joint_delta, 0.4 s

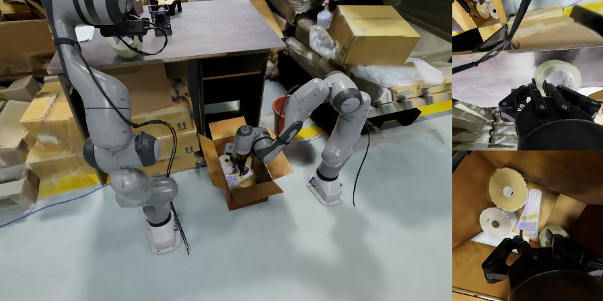R joints 27 7 48 -137 -16 145 -21, 143 17 124, 7 4 -100, -94 -32 -8, 61. L joints -5 -22 -8 -63 -2 73 -3, 350 367 821, 52 -9 -85, 17 99 0, 21. Camera -572 286 1195, 62 -18 -76, -27 -96 0

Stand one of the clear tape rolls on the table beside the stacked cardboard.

R514534480501445521541501 L499500501484499513502479
